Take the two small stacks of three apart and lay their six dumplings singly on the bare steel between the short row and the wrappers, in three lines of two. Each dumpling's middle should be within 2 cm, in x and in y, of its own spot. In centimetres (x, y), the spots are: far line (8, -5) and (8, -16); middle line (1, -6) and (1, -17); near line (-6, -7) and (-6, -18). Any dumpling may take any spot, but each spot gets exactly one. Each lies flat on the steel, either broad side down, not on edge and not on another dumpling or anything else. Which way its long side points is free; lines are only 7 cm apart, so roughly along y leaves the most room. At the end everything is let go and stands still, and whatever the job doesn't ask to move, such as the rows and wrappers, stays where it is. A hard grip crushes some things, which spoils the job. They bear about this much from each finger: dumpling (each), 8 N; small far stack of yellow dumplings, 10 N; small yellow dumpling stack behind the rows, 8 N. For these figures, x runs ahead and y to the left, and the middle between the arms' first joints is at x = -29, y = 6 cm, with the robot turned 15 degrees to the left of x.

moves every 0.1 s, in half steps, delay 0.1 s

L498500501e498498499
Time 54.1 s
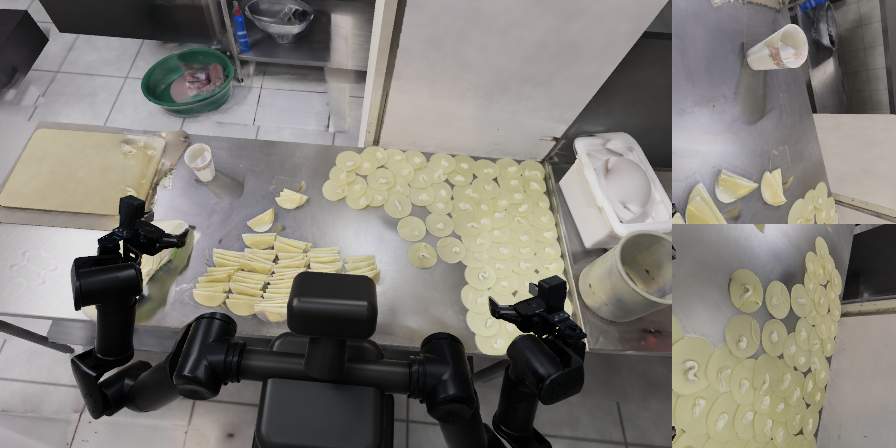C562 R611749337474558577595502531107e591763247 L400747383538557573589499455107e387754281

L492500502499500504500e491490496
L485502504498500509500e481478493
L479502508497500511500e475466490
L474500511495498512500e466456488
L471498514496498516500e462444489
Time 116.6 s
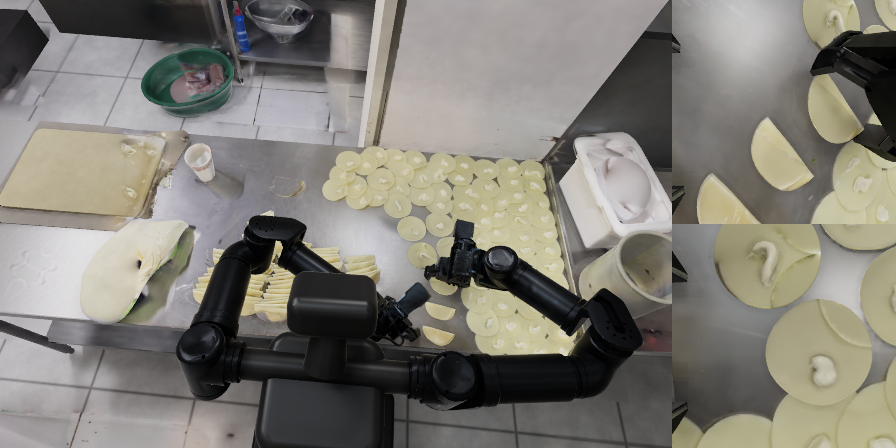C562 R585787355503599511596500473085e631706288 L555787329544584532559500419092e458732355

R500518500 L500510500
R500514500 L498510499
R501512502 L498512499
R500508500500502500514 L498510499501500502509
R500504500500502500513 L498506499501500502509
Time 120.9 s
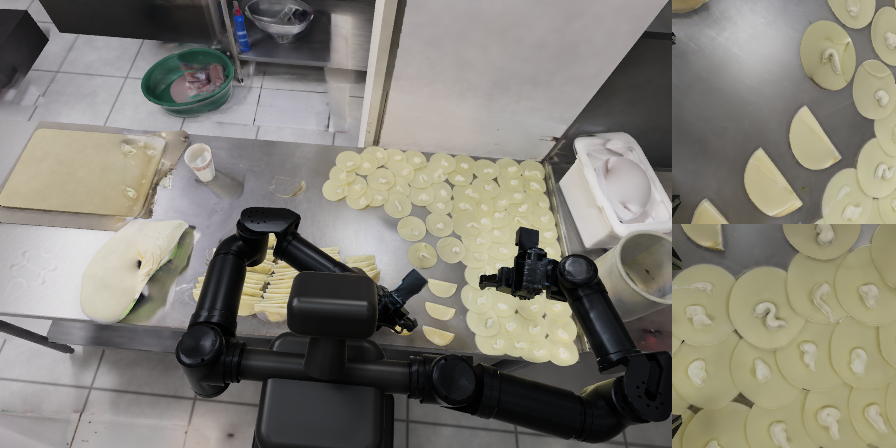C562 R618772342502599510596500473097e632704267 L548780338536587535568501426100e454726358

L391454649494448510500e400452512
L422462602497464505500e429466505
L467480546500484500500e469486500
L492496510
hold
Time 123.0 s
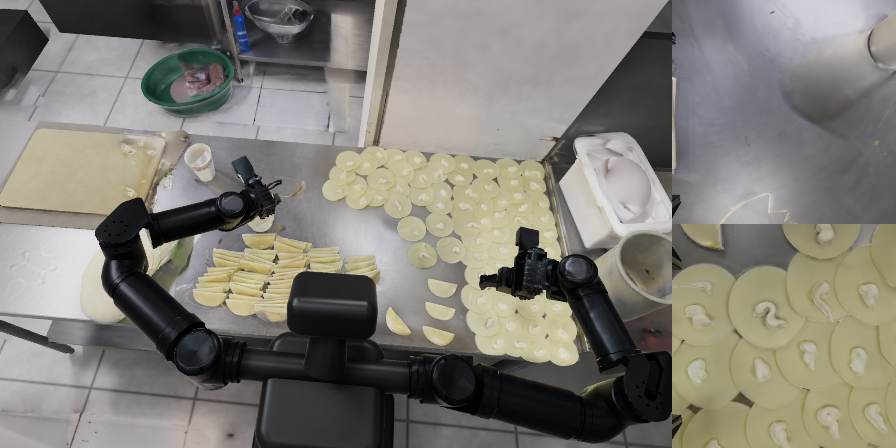C562 R618772342502599510596500473097e632704267 L446781409479593529586503551100e392710341

hold
L500514500
L500526500
L499534498
L499534498
L499528498e506494507
L501518498e506490507
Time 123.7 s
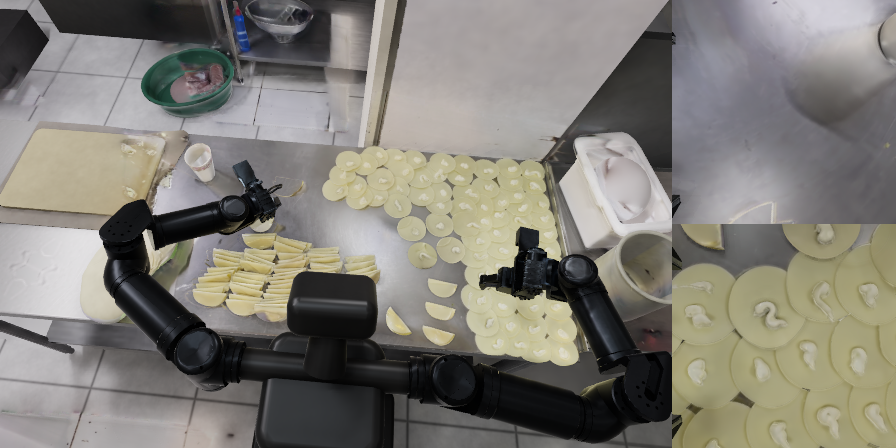C562 R618772342502599510596500473097e632704267 L446787409480593530586503551100e392711341

L500508500
L502504501500500500495
L500502500500500500495
L502500499500500500494
L502500499500500500494
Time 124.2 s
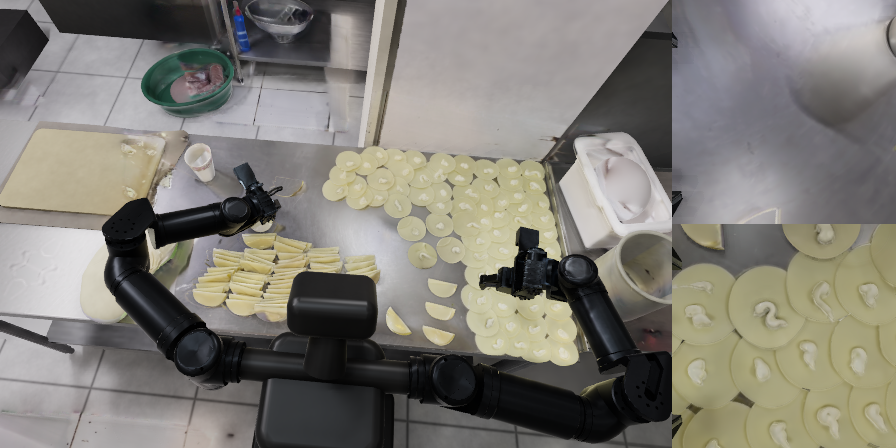C562 R618772342502599510596500473097e632704267 L446788409479593529586503551096e393710342

L500500500500498500494
L500500500500498500494
L502502499500500500494
L502502499499500498494
L502502499499500498494
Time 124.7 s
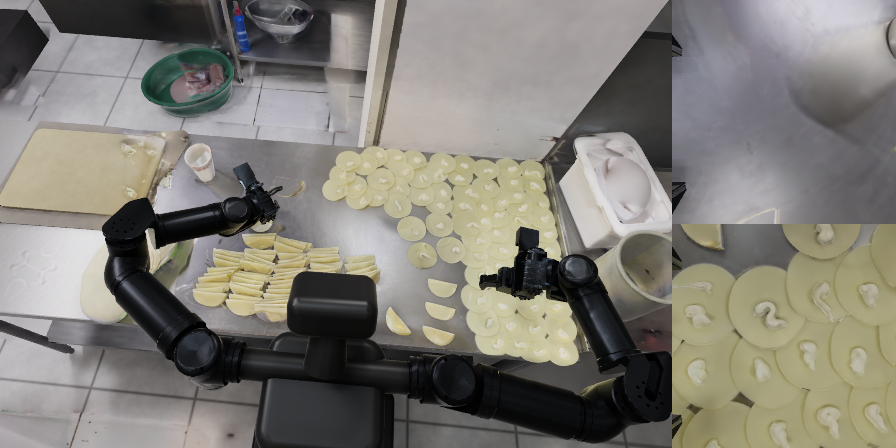C562 R618772342502599510596500473097e632704267 L446788409479593530586503552087e393710342

hold
hold
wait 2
L498488499
L498476501
L501468502
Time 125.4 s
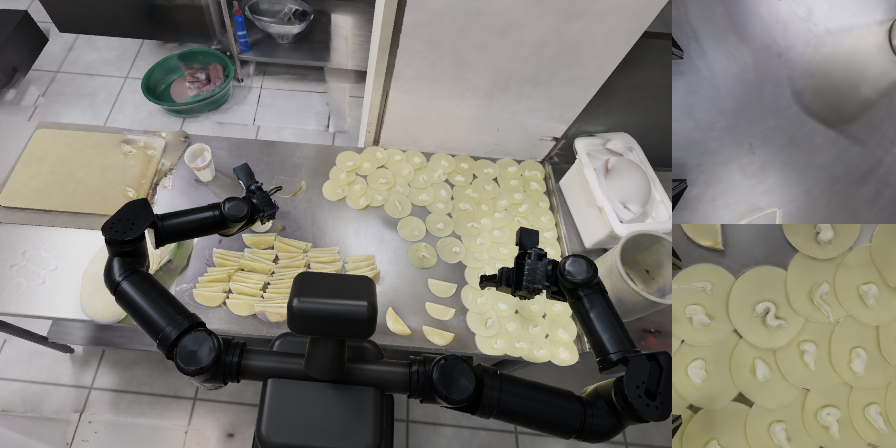C562 R618772342502599510596500473097e632704267 L446788408479594528585503552085e393710342

L503462505
L503462505e501468502
L502462508e501464502
L500460508
L502464506
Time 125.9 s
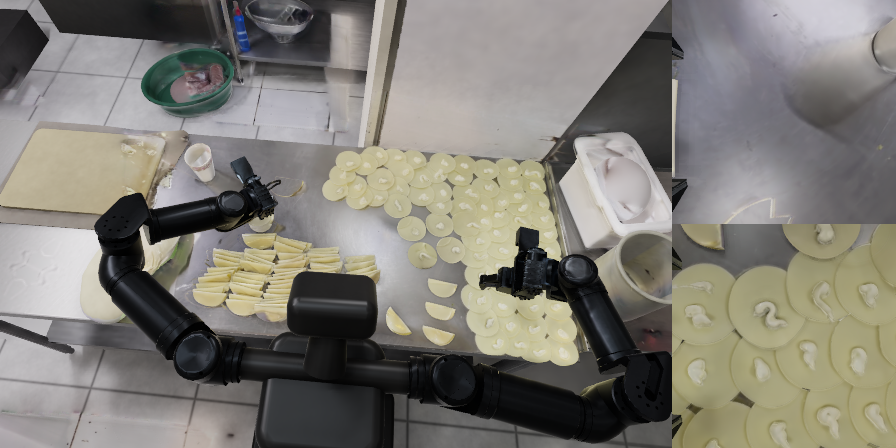C562 R618772342502599510596500473097e632704267 L446780409480594528585503552084e392705342

L501478504
L501486504
L501492504
L501494504
L501494504
L501494504
L501494504
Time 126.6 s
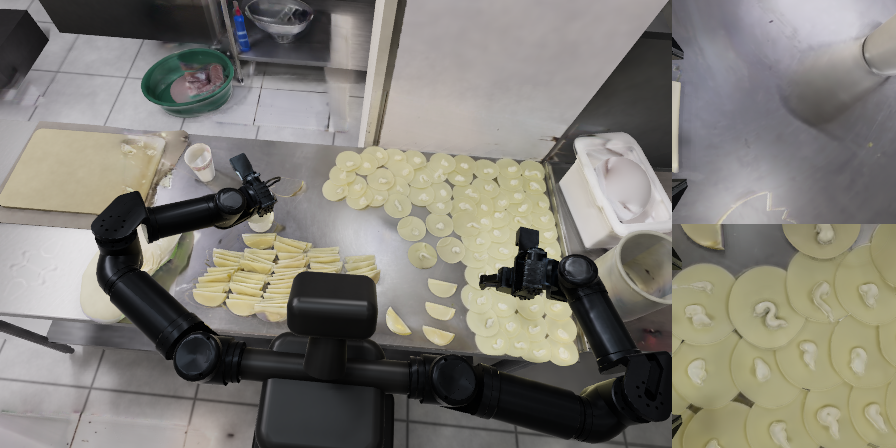C562 R618772342502599510596500473097e632704267 L446777409480594529586503552084e392703341

L501496502
hold
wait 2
L513500501501504502500e506500507
L551500503502518501500e522500519
L603500499504536501500e545502538
